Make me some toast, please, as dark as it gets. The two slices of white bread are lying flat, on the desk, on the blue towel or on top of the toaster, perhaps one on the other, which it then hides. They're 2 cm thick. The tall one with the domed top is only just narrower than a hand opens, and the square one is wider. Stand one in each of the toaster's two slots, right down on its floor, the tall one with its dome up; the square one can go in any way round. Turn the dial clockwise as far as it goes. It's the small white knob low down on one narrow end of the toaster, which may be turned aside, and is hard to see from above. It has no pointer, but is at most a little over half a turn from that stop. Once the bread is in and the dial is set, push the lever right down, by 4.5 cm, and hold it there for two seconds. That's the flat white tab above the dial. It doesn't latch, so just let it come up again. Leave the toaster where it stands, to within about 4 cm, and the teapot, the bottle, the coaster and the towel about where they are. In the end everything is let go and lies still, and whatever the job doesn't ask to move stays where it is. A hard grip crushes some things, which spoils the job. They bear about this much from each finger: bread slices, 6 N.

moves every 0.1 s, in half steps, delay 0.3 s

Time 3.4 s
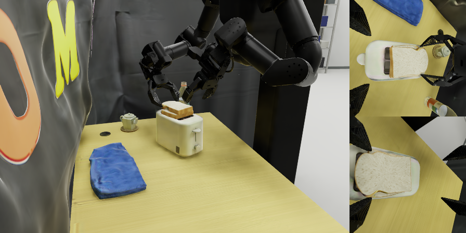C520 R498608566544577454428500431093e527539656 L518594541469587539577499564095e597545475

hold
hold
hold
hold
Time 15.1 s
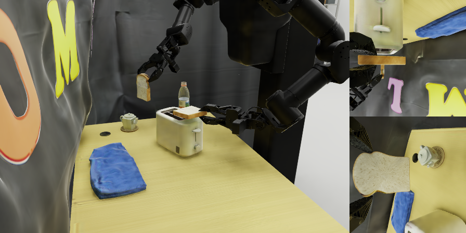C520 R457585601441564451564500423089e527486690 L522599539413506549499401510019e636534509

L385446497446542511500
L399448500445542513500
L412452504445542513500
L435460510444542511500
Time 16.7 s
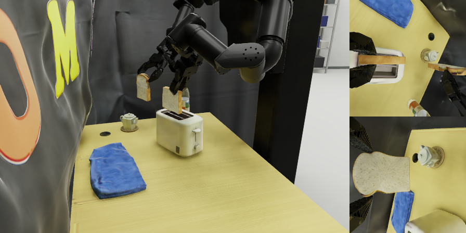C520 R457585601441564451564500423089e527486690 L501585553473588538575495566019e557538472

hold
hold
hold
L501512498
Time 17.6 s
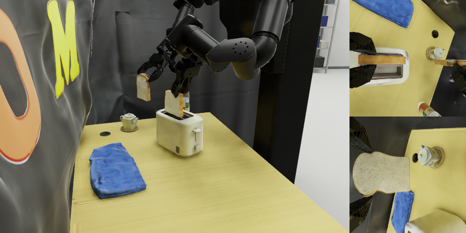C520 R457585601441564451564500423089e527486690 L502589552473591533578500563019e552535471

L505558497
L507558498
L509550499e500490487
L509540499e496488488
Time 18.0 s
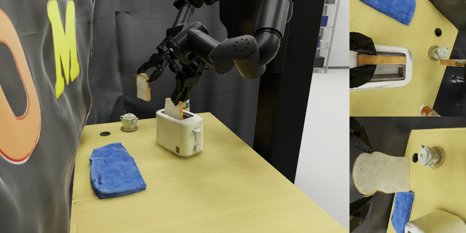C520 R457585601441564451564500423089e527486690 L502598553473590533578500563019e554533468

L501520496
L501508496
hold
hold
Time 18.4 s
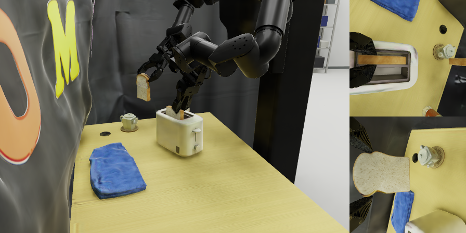C520 R457585601441564451564500423089e527486690 L503607553474590533578499563019e555532466

hold
hold
L500500500501500498508
L500500500501500498508
L498500499500500500507
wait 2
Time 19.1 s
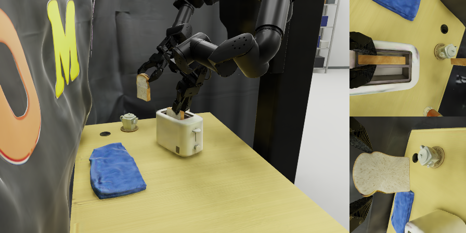C520 R457585601441564451564500423089e527486690 L503608553474591533578499563022e555532466

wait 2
L504482495
L507464492
L504446489
L504438487
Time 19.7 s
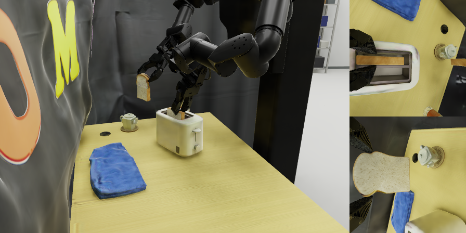C520 R457585601441564451564500423089e527486690 L504607553474591533578499563026e555532466

L502446488e489470477
L501458490e485466476
L499478491
L497492495
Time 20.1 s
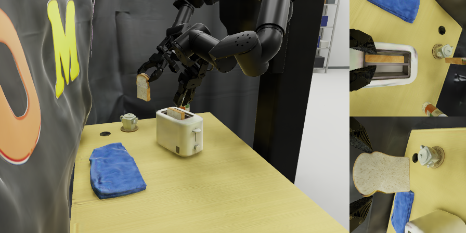C520 R457585601441564451564500423089e527486690 L506597551475591534578498563026e554530464

hold
hold
hold
hold
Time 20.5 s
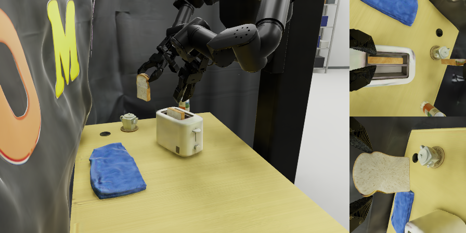C520 R457585601441564451564500423089e527486690 L506593550474591533578499563026e554526460

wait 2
R516500489 L521508482509498497500
R532500479 L542514463517494493500
R558500460 L574526432524490485507
R571500452 L589532423534490482507
R580498445500500500500 L595542412532490481509
R580498445 L600548418532490479506
R579496440 L581562435536488476508
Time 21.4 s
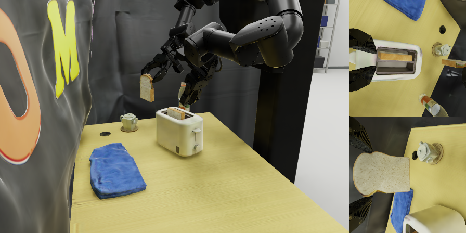C520 R463585597440564452563501423089e528488690 L514595542478585547575484564029e569519449

R576496439 L566578442536488476506
R569496434 L540592469542486474508
R564496431 L523606482548484470505
R558494427 L497620508552482471507
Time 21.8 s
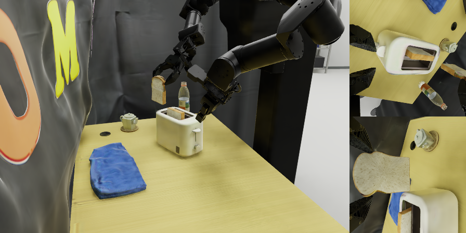C520 R479585587439564453563503423089e534498690 L529604529484572568567457561038e589507441

R557494424 L486626516549484472505
R534492448 L490586516529490482500e469600580
R534494448e530558466 L491562508517492487500e477570568
R541498440 L485552508521490488500
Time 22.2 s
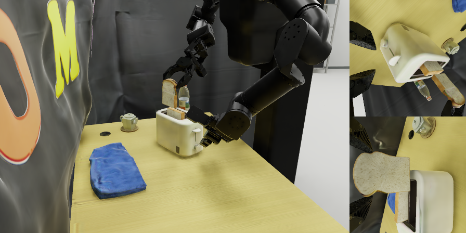C520 R491586575440565453563503423089e542513685 L532623528489545589551426544045e586522450

R546496438 L491540508511494491500
R532494450 L496520501
R515496475 L497504495
R506496489
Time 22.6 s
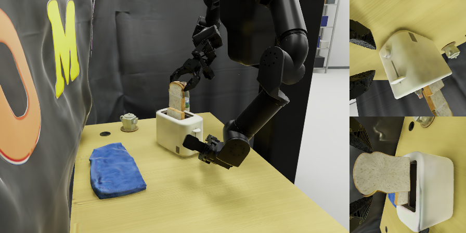C520 R500586565440565453563503423089e549524679 L530635531488531594542415533047e580539464

hold
hold
hold
hold
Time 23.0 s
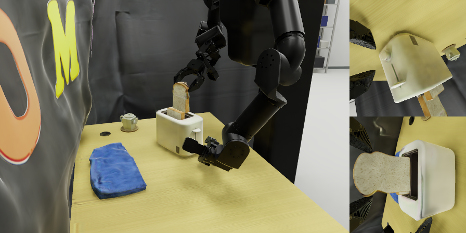C520 R503586561440564452563501423089e551529675 L530636530487531594541415533047e578540466

hold
R497512497
R495524496500502500500
R497538497
R501540498
R502550501
R502558501
R504562501
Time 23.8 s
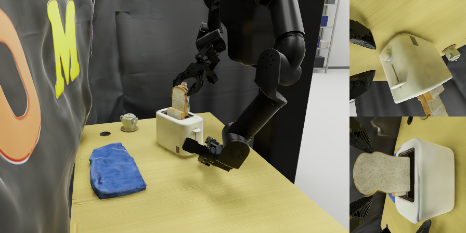C520 R502590560439564453563502422089e552531674 L530636530487531594541415533047e578540466

R504560499
R504548499
R502536501
R500518500
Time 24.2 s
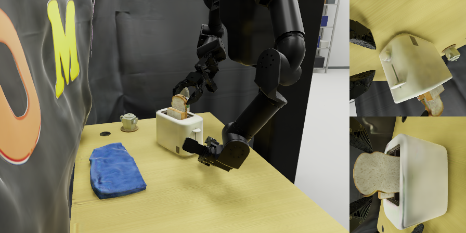C520 R501601560439564452563502422089e554532672 L530636530487531594541415533047e578540466

R501508498
R501502498
hold
hold
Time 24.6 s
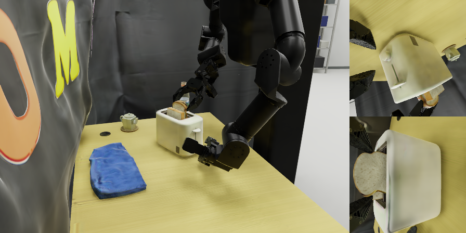C520 R502607561439564453563502422089e555534671 L530636530487531594541415533047e578540466

hold
R502500501501500498506
R502500501501500498506
R500498500500500500505
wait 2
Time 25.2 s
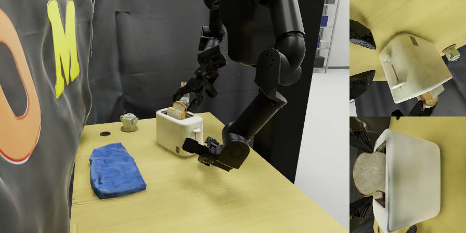C520 R502607560440564453563501422090e555534670 L530636530487531594541415533047e578540466

hold
hold
hold
R508484507
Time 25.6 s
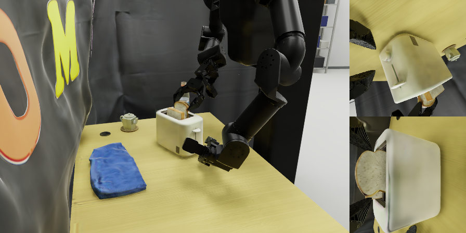C520 R502607560440564453563501422095e555533671 L530636530487531594541415533047e578540466

R515468511
R517460525
R511458535
R499456554
R490454566
R488464559
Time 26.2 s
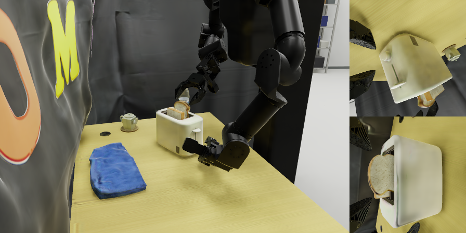C520 R504602562440564453562501422095e554531674 L530636530487531594541415533047e578540466

R494476544
R499490523
R501498509
hold
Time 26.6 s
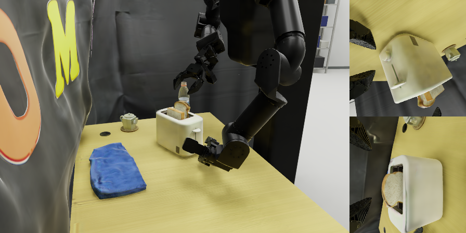C520 R502592574440564453562501422095e549517684 L530636530487531594541415533047e578540466

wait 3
L489510513
L478520526
L471514535501498503491
L471506530501498503491
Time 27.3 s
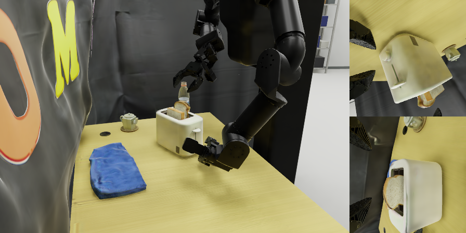C520 R502591576440564453563501422095e548514686 L530637530487531594540415534047e578540467

L482502517500500500473
L490500505500500500477
L497500497500500500484
L500498500500500500494
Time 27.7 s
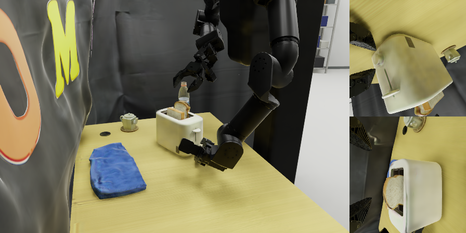C520 R502591576440564453563501422095e548514686 L525639537487531594541415533038e575543472

L500498500500500500494
L500498500500500500494
L498498499496500505504
L500498500492500510500
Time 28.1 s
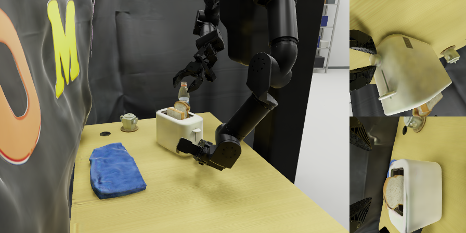C520 R502591576440564453563501422095e548514686 L525639537486531594540415534025e574543472

L500498500485500520500
L500500500478500526500
L500498500468500540500
L500498500459500552500
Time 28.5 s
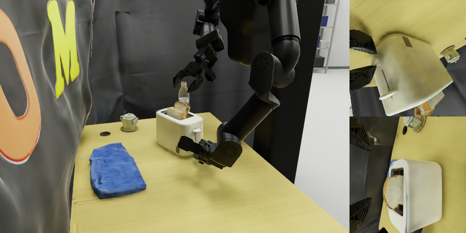C520 R502591576440564453563501422095e548514686 L525640537485535593545419538025e577542470

L501496503456500555500
L502496501457498553500
L502496501457498553500e551486492
L504496501457500553500e546494501
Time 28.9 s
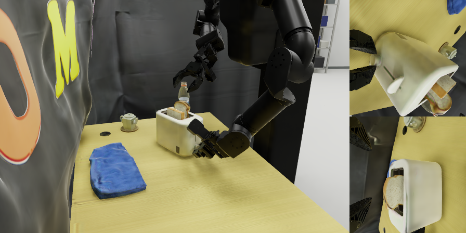C520 R502591576440564453563501422095e548514686 L524640536472550582567449554025e587537462

L503496503457500553500
L503496503459498554500
L505496504459498552500
L506496506457500551500
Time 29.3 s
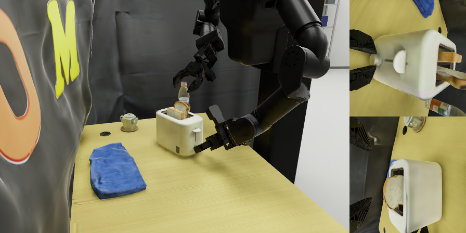C520 R502591576440564453563501422095e548514686 L523640536449559563577500563025e595535461

L506496508457500553500
L506498508459500554500
L508500509459500552500
L506500508457500551500
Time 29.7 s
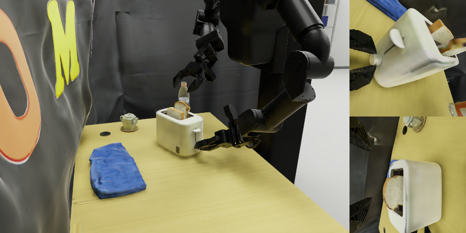C520 R502591576440564453563501422095e548514686 L523640535426551543567550555025e600537465

L506500508475500530500
L508502509494500506500e510508520
L504500508e511500506
L504500506
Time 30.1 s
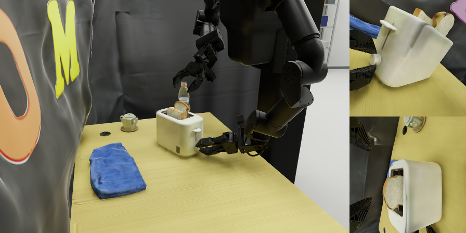C520 R502591576440564453563501422095e548514686 L523640535410532531542584535025e602544475

L504500506
L504500508
L504500506
L503500505
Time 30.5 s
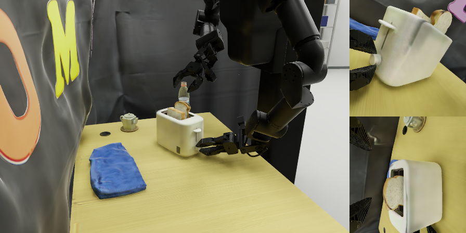C520 R502591576440564453563501422095e548514686 L523640535410531530541585533025e603545477

L503500505
L503500505
L503500505
L503500505
L503500505
L503500505
L503500505
L503500505
L503500505
L503500505502502501525
L503500505502502501525
L501500498500500500520
L493498489497498501509
L493498489
L496500492
